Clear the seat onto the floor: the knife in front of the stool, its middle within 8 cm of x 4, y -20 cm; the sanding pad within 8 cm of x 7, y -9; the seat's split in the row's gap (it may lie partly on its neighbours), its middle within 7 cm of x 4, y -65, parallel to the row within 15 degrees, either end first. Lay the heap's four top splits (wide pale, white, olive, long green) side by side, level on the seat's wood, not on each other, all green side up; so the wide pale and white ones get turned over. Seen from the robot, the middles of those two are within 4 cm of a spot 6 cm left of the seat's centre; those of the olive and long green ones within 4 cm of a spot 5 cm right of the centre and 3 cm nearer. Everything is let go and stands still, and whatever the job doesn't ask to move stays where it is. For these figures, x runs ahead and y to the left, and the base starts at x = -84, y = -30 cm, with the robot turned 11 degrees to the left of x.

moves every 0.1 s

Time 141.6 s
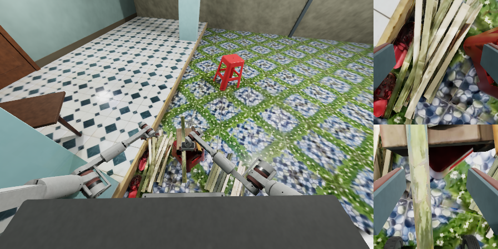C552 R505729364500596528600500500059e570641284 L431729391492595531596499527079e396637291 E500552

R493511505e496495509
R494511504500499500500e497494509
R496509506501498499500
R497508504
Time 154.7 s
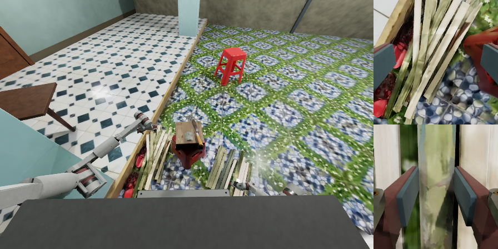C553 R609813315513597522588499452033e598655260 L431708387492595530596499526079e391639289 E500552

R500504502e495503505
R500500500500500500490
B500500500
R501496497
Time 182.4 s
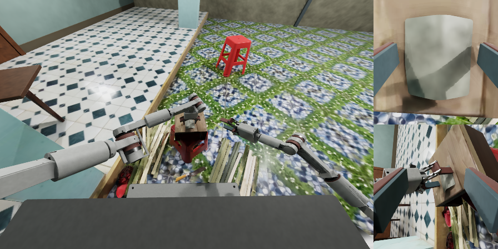C552 R555642363443541572549587489055e665624247 L509682392498597526599499511074e446600313 E500552

L500503500
L500503500
L500503500
L500504500
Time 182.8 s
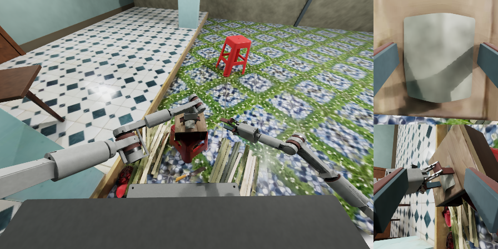C552 R555642363443541572549587489055e665624247 L509683392498597526599499511074e446600313 E500552

L500504500
L500503500
L500500500
hold
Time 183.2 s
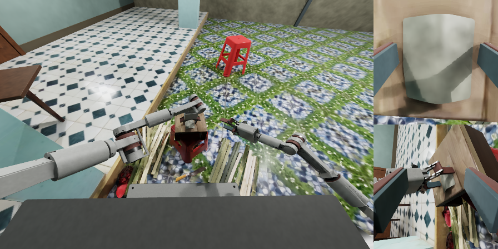C552 R555642363443541572549587489055e665624247 L510683392498597526599499511074e446599313 E500552

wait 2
L500502500
L500502500500500501500
Le502491504
hold
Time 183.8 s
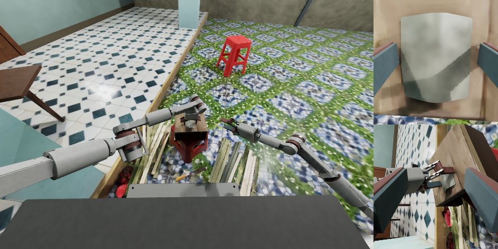C552 R555642363443541572549587489055e665624247 L510683392498597526599499511074e446597314 E500552

hold
hold
hold
hold
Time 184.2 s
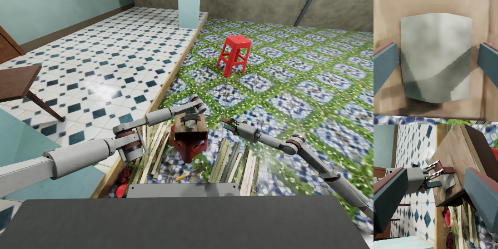C552 R555642363443541572549587489055e665624247 L510683392498596526599499511074e446597314 E500552

L500499500500500500476
L500498500500500500476
L500499500500500500482
L496504498500500501486e500505498
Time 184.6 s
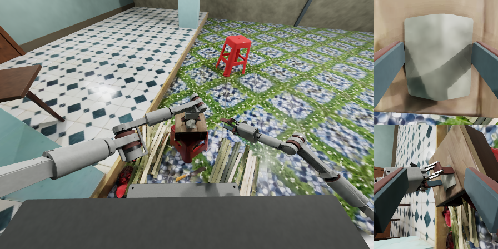C552 R555642363443541572549587489055e665624247 L511682392498597526599499511065e446597314 E500552

L498500499500500500486
L500501499499499500486
hold
hold
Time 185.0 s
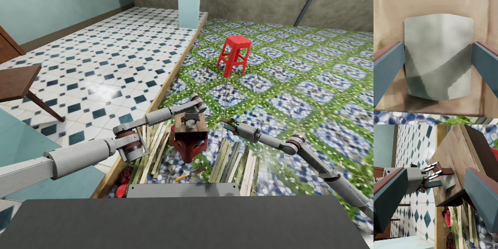C552 R555642363443541572549587489055e665624247 L510682392498597526599499511065e446597314 E500552

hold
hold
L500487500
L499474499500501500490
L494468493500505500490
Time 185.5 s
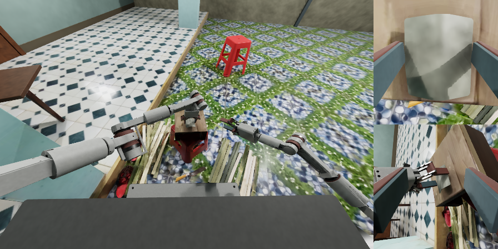C552 R555642363443541572549587489055e665624247 L509675391498597525600500510065e443598315 E500552

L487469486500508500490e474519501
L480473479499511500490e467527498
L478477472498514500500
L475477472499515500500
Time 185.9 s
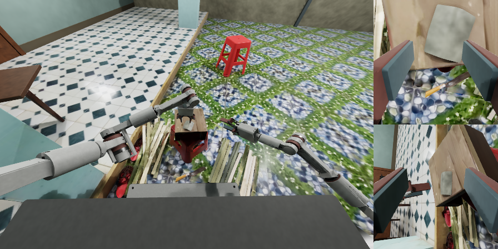C552 R555642363443541572549587489055e665624247 L501662381502597524600500492049e431605315 E500552

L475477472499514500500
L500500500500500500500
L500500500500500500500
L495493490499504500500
